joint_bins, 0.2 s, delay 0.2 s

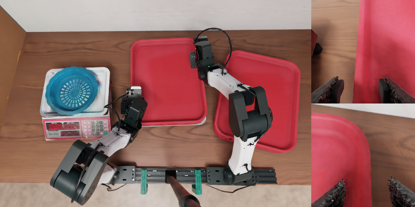R joints 16 122 81 0 16 0, 554 -145 92, 76 -7 -64, 6 -98 18, 42. L joints -29 84 24 22 -31 -10, 340 171 88, 84 15 -52, 6 -98 -19, 36. Camera 32 45 916, 31 2 -95, 1 -100 -2

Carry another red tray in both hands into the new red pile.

128 128 128 128 128 128 118 128 129 128 129 128 128 105
